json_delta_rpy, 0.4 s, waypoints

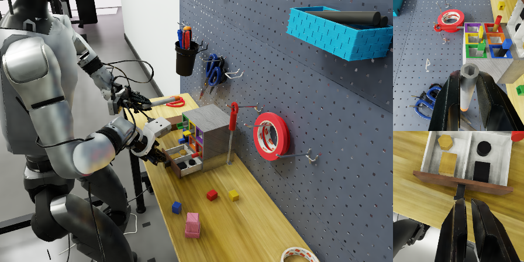R 233 -13 60, 57 28 -77, 44 -90 -1, 7. L 218 143 150, 67 -74 0, -1 -1 -100, 15. Camera 162 -711 605, 20 81 -55, 97 -24 0

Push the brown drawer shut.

{"right": {"position": {"x": -13.8, "y": 4.4, "z": -15.4}, "rotation": {"roll": 1.3, "pitch": -3.0, "yaw": 6.3}, "grip": 0.00}, "left": {"rotation": {"roll": -0.1, "pitch": 0.0, "yaw": 0.1}, "grip": 0.00}}
